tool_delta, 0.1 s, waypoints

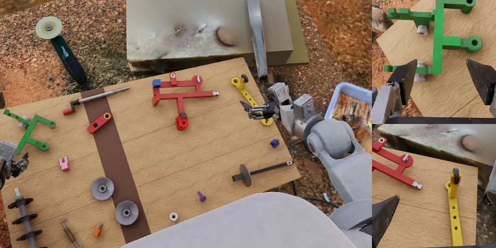R 204 963 425, -47 58 67, 82 0 58, 101. L -501 994 252, -10 79 61, 89 34 -30, 59. Camera 1213, 0 95 32, 100 0 0

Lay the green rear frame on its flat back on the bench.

L497492508499496506497
